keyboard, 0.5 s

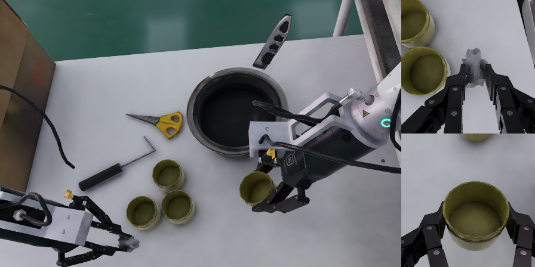R 9 606 188, -58 81 -10, 2 13 99, 61. L -248 636 112, 55 83 -7, -20 5 -98, 21. Camera 701, -14 88 46, 99 15 0

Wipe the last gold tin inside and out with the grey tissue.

R> x11 L> a32 f40 s10 k2 q7 j2 x11
